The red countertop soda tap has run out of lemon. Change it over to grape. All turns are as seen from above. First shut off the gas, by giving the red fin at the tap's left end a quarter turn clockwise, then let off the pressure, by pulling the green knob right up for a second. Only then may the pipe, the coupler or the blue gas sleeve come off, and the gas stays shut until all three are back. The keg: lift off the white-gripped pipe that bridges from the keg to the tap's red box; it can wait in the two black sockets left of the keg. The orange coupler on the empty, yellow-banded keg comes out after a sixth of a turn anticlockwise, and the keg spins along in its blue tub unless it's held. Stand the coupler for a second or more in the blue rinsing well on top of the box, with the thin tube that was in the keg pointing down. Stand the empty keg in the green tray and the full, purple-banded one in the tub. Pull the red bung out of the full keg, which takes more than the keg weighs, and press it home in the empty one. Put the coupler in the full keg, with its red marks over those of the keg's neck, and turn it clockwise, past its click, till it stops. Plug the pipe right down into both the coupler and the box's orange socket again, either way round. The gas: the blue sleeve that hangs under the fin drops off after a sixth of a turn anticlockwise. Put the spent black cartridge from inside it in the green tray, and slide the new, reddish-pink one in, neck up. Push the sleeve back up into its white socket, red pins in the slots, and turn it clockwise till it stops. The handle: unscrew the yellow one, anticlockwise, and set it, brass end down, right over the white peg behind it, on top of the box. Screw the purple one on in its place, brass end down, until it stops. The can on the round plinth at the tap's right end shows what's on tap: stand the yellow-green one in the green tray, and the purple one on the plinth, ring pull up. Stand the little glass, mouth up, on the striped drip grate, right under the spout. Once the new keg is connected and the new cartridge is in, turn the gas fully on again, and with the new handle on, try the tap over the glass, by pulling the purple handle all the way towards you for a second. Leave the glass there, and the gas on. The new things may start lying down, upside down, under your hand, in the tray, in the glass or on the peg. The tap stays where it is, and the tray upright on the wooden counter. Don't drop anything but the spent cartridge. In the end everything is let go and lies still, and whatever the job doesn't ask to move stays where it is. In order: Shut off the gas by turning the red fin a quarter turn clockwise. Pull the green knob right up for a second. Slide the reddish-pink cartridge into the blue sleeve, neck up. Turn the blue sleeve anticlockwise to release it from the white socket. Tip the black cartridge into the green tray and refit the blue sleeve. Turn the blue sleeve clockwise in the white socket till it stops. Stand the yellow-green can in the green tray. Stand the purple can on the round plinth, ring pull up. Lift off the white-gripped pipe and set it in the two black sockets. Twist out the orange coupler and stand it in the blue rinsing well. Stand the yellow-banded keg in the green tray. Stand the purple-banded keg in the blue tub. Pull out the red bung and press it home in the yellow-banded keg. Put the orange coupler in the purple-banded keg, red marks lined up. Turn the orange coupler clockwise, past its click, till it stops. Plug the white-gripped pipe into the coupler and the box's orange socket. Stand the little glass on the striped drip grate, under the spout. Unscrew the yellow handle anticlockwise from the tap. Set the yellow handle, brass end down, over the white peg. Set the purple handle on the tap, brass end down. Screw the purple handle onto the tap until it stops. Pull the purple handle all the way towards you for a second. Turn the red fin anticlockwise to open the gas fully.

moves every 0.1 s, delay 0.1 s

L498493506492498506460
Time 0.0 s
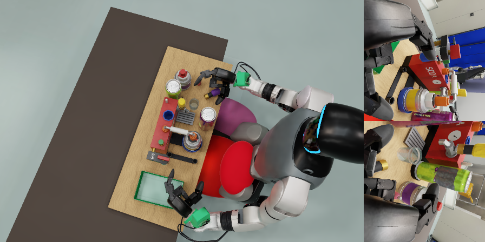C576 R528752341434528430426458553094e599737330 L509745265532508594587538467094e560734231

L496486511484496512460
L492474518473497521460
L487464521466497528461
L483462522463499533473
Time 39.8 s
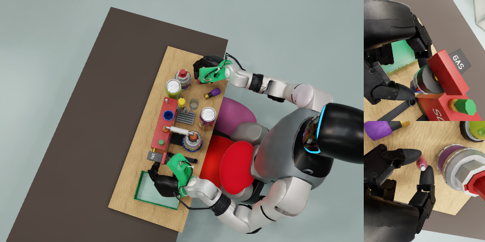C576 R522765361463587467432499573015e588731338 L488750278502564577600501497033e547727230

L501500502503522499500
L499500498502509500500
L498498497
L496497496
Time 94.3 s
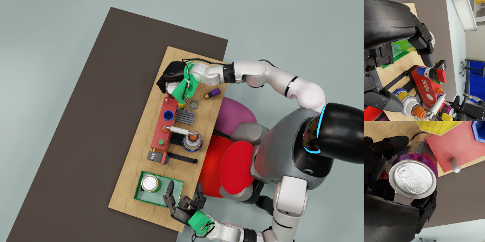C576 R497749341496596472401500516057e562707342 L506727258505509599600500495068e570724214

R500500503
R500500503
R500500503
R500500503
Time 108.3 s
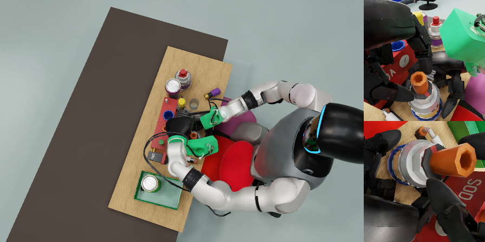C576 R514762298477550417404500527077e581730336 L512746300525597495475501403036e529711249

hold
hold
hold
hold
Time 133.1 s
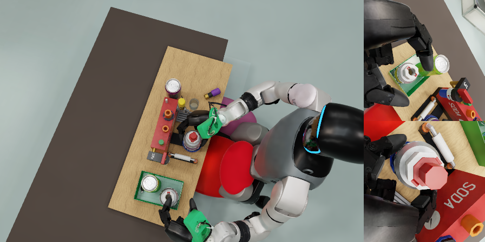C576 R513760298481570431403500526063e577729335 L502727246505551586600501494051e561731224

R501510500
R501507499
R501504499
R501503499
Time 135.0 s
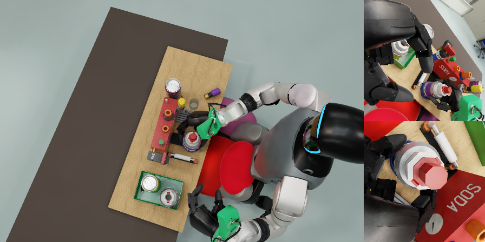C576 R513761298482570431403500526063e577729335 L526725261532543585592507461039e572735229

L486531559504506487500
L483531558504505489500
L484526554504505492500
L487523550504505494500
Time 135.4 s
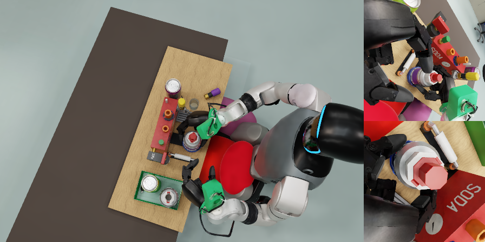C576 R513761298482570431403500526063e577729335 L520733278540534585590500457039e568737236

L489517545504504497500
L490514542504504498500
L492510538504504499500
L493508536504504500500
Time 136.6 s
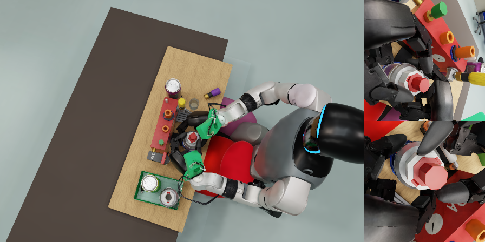C576 R513761298482570431403500526063e577729335 L513748299545527585589500454039e561738248

L504496507502502500500
L504496507502503500500
L503496506
L502497504
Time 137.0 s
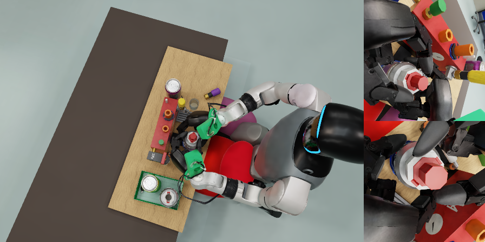C576 R513761298482570431403500526063e577729335 L513748300546526585588500452039e562738249

L501499502
hold
hold
hold
L500499500500500501463
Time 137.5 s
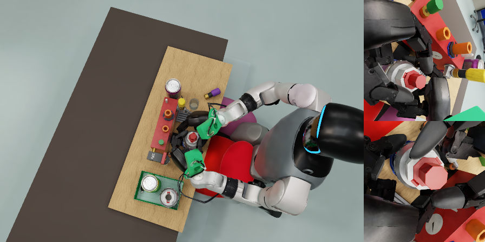C576 R513761298482570431403500526063e577729335 L514747300546526585588500452033e561738249

L501499500500500501463
L501499501500500501476
L500499500500500501484
L500500500500500501484
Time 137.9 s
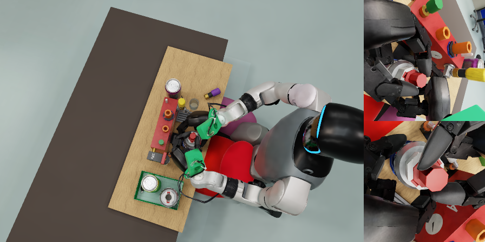C576 R513761297482570431403500526063e577729335 L514747300547526585588500452019e562738249

L500500500500500500484
L500495500
L500491500
L500487500
L500485500
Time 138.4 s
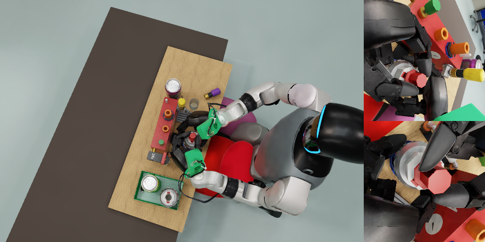C576 R513761297482570431403500526063e577729335 L514744300546525585588501452019e561738249

L500483500
L500479499
L499486499
L499495499
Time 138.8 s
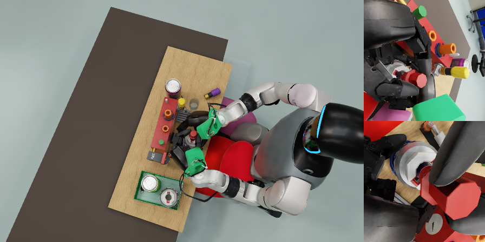C576 R513761297482570431403500526063e577729335 L514738301547524585587502451019e561737249

L502501486497499500490
L505502473496499500490
L506500457494499500490
L505498448494498501490
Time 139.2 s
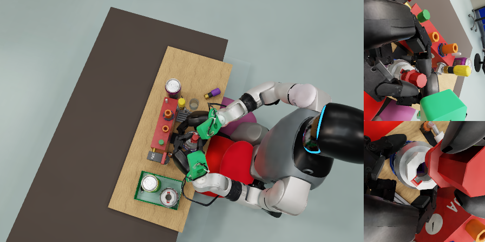C576 R513761297482570431403500526063e577729335 L516739293547529583587499451019e562737244

L503495440496498501490
L501493436497497501490
L491489435499494501490
L484486435500492501490
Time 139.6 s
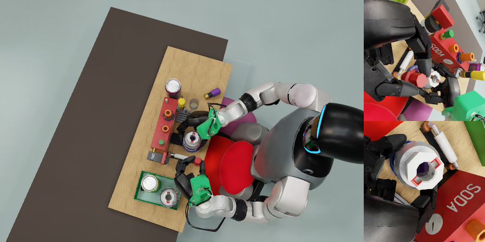C576 R513761297482570431403500526063e577729335 L517737272546534582588498452019e563736234

L470487441504486499490
L459487447507481499490
L449497458509472499490
L445508464508465499490
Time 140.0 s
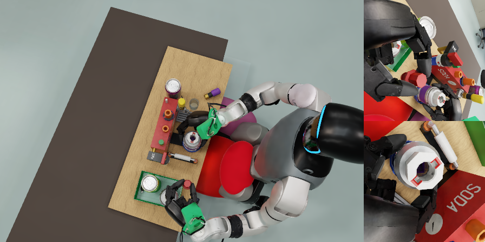C576 R513761297482570431403500526063e577729335 L503732256529529591595501469019e559733229

L459522474504469499490
L474531480499475499490
L488523486498486500490
L495511490498493500490
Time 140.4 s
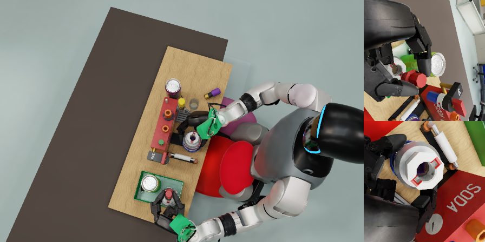C576 R513761297482570431403500526063e577729335 L492740251501524597600501498019e557734233

L498504491498496500490
L499502492498497500490
L500502493
L500502493
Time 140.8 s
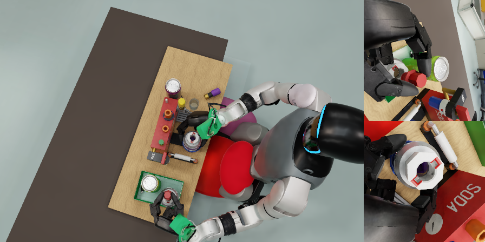C576 R513761297482570431403500526063e577729335 L492741250500525597600501500019e557734233

L499501495
L499500497
L500500498
hold
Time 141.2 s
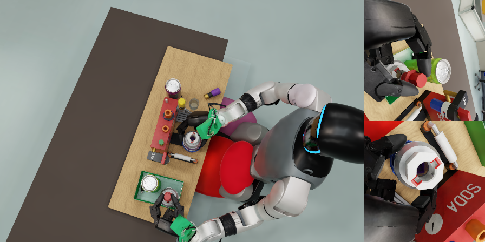C576 R513761297482570431403500526063e577729335 L492741249499526597600501501019e557734233

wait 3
L500501499495500498490
L501502499490500495490
L501505501491500496490
L501508503496501498490
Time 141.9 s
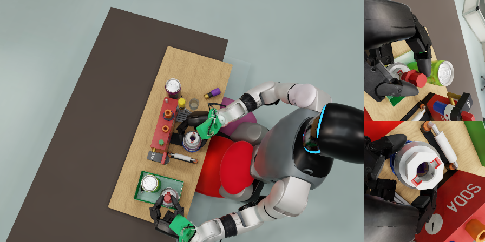C576 R513761297482570431403500526063e577729335 L492741248499534594600498502019e557733232

L501508502
L501509502
L501509502
L501510502
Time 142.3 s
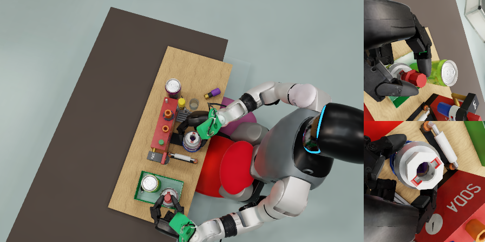C576 R513761297482570431403500526063e577729335 L492743248500535594600500501019e557733232

L501512502
L501515502501499496490
L502516501501499496490
L503518500501499495490
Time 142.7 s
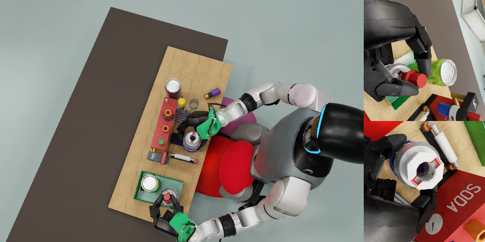C576 R513761297482570431403500526063e577729335 L492746249499535594600498501019e557733232

L502512501
L501510502
L501512501
L502514501
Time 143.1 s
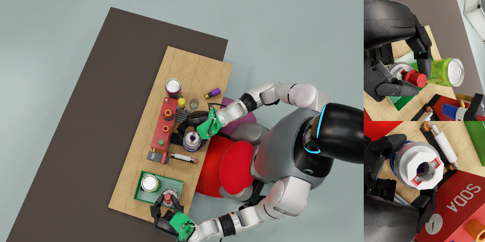C576 R513761297482570431403500526063e577729335 L492747249500535594600500500019e557734232

L502515500500499497490
L502514499500498496490
L500500500500500500490
L500500500
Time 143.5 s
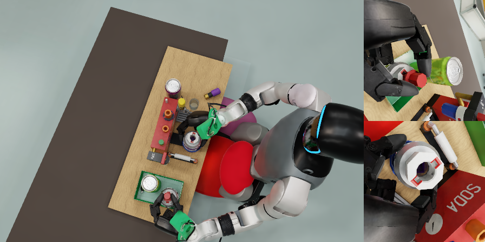C576 R513761297482570431403500526063e577729335 L491748249500534594600502499019e557734233

hold
hold
hold
L501494501
L501488501
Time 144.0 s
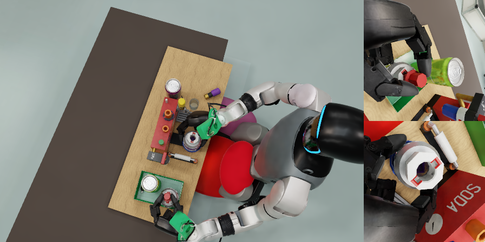C576 R513761297482570431403500526063e577729335 L491748249500534594600501499019e557734232

L500483501
L499480500
L500487501
L500493501
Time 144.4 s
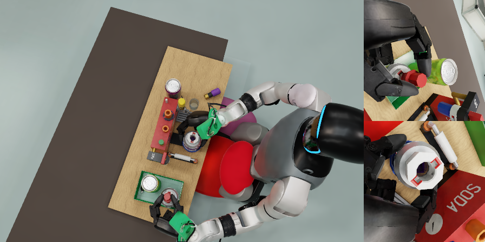C576 R513761297482570431403500526063e577729335 L492742249500535594600501499019e557733232

L499497502
L499499501
hold
L499499501
hold
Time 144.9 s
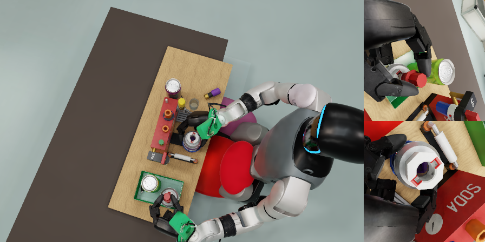C576 R513761297482570431403500526063e577729335 L491742249500535594600501499019e557733232

hold
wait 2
L502502500499500499490
L504504500498500497490
L504504500498500497490
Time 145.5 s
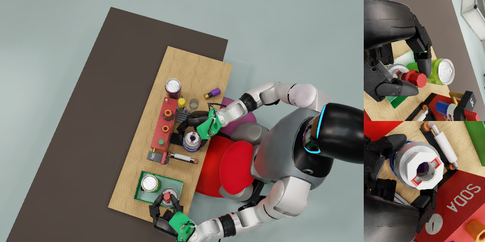C576 R513761297482570431403500526063e577729335 L492742249501535594600501499019e557733232

L503507500498500498490
L502509500
L501510500
L501511501
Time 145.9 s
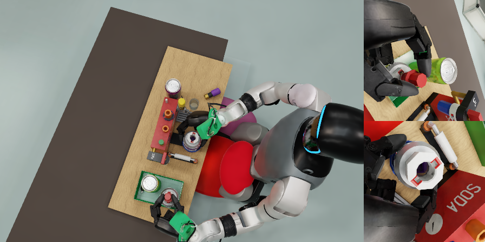C576 R513761297482570431403500526063e577729335 L492743249501536593600500499019e557733232

L501512501
L501511500
L501511500
L501511500
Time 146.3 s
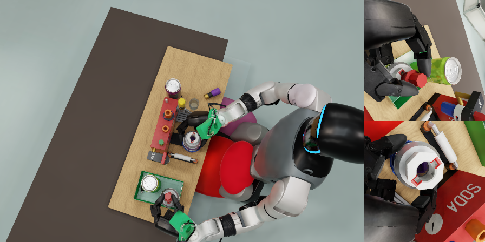C576 R513761297482570431403500526063e577729335 L492746249501536593600500499019e558734232

L501511500
L501511500
L501512500
L502513500
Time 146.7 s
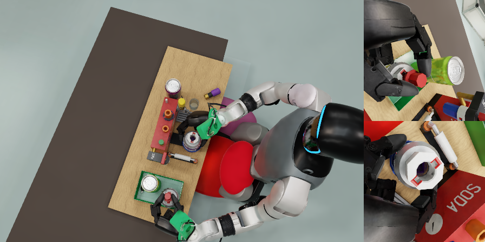C576 R513761297482570431403500526063e577729335 L492747250501536593600502498019e557734232

L502513499499499496490
L503512498499499495490
L503511499499499495490
L503510499499499496490
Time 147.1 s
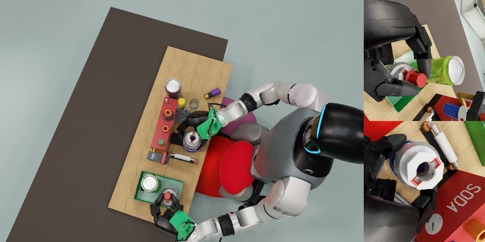C576 R513761297482570431403500526063e577729335 L491748250501536593600503498019e557733232

L503510499499499496490
L503509499499499496490
L503509498499499496490
L503509498499498496490
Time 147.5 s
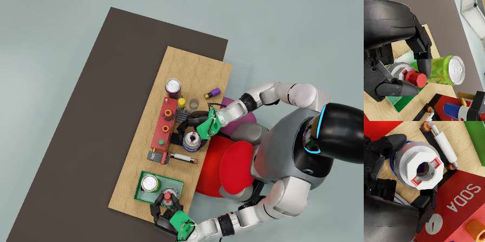C576 R513761297482570431403500526063e577729335 L491748250501536593600503497019e557733232

L501497500500499498490
L500485501501500501490
L500479501
L500476501
L500485499
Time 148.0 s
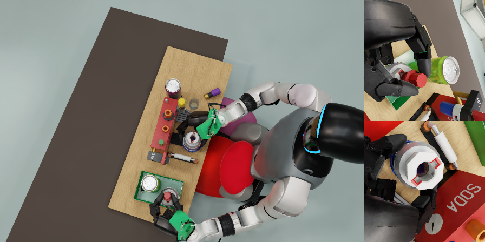C576 R513761297482570431403500526063e577729335 L491743250501536593600502498019e557733232

L500492500
L500497500
L500498500
hold
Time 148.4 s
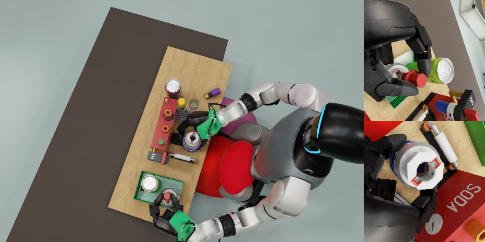C576 R513761297482570431403500526063e577729335 L491742250501535594600502498019e557733232

hold
hold
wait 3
L502501498498500497490
L505502496497500495490
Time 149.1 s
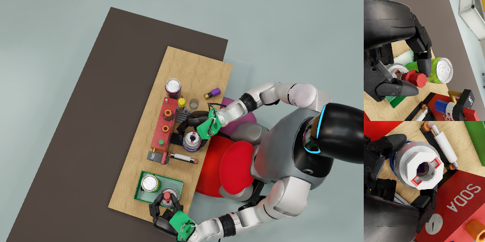C576 R513761297482570431403500526063e577729335 L491741250501535594600502498019e557733231

L505503497497500495490
L503507499497501496490
L502509500
L501510500
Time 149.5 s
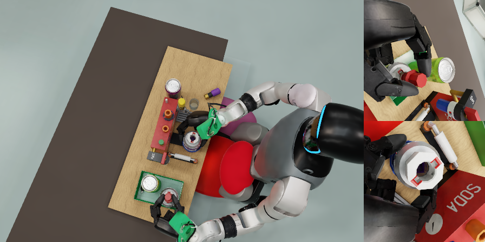C576 R513761297482570431403500526063e577729335 L493742249503536593600499497019e557733231

L501511500
L501512500
L501511500
L501513500
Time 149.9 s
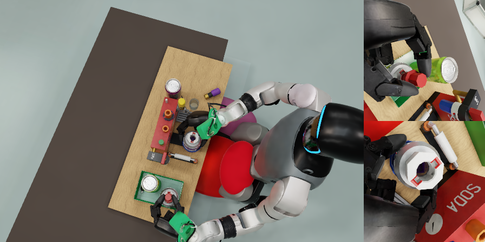C576 R513761297482570431403500526063e577729335 L492743249503537593600500496019e557733231

L501515500
L502516500500498497490
L503518500500498496490
L502513500
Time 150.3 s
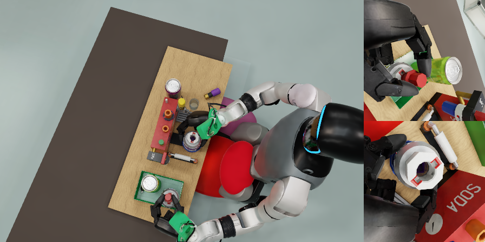C576 R513761297482570431403500526063e577729335 L493746249503536593600499498019e557733231

L501511500
L501512500
L501514500
L502514499
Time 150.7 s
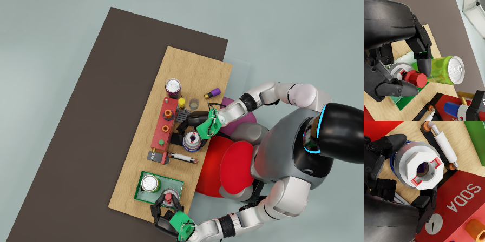C576 R513761297482570431403500526063e577729335 L492747249503537593600501497019e557733231

L503513499499500496490
L503512498499499496490
L503512498499499495490
L503512498499498495490
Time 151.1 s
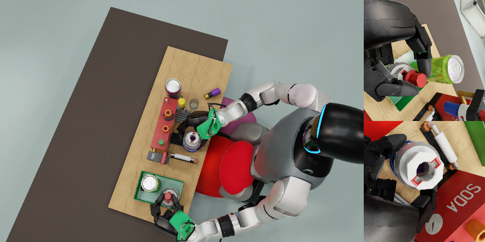C576 R513761297482570431403500526063e577729335 L492748249503536593600503495019e557733232

L503512498499498495490
L503512498499498495490
L503512498499498495490
L503512498499498495490
L502499499499499498490
L500486500500500500490
L500481500
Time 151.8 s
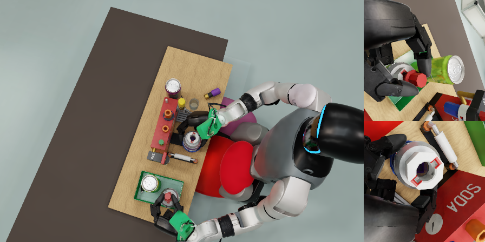C576 R513761297482570431403500526063e577729335 L492746249503537593600501496019e557733231

L500479500
L500488500
L500495500
hold
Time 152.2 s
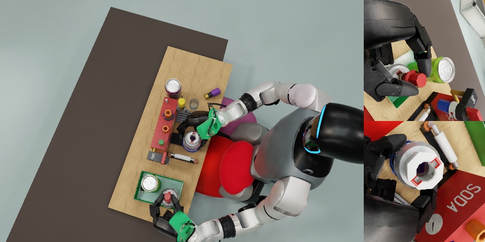C576 R513761297482570431403500526063e577729335 L492742249503537593600502496019e557733231

hold
hold
L500500499505500502490
L501500499510501504490
L502504499509500504490
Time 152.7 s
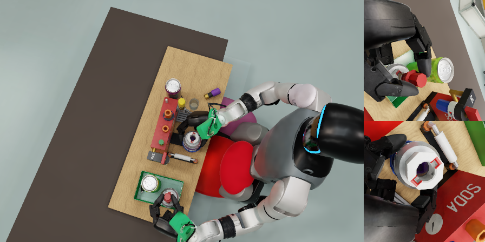C576 R513761297482570431403500526063e577729335 L492741249503533594600504496019e557733231

L502507500506500502490
L501507500
L500509499
L500510500
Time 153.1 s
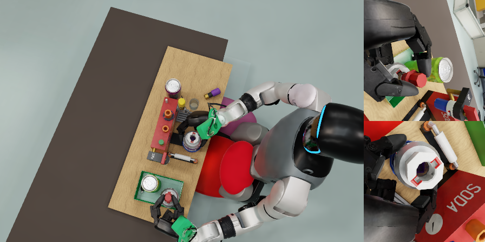C576 R513761297482570431403500526063e577729335 L492743249502528596600506496019e557733232

L500508501
L500508501
L500509501
L501509501
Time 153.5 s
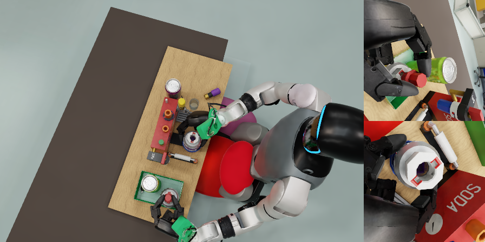C576 R513761297482570431403500526063e577729335 L492746249502528596600506496019e557733232

L501509501
L501510501
L500510501
L500510501
